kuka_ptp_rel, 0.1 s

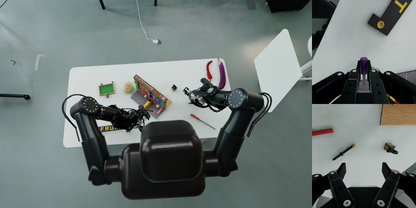R joints 119 -25 -58 100 31 -9 -20, 391 -219 154, 33 1 -94, 66 71 24, 75. L joints -96 17 34 -111 53 -25 32, 257 119 82, 11 -7 -99, 83 56 6, 14. Camera 9 17 1214, 31 -1 -95, -7 -100 -1

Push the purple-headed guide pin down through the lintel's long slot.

L: PTP_REL {A1 -1.74, A2 0.36, A3 1.24, A4 -0.76, A5 -3.39, A6 4.09, A7 -0.17}
L: GRIP(0.0)
